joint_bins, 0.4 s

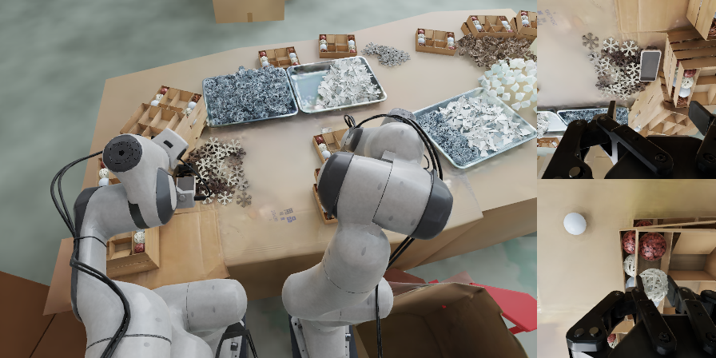R joints -5 5 -24 -138 3 143 -39, 433 -412 138, 0 0 -100, -12 99 0, 32. L joints 3 -62 7 -161 3 126 5, 347 230 387, 45 1 -89, -2 100 0, 88. Camera -158 -11 1125, 54 -2 -84, -7 -100 -2

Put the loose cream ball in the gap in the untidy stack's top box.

128 128 128 128 128 128 128 16 128 128 128 128 128 128 128 255
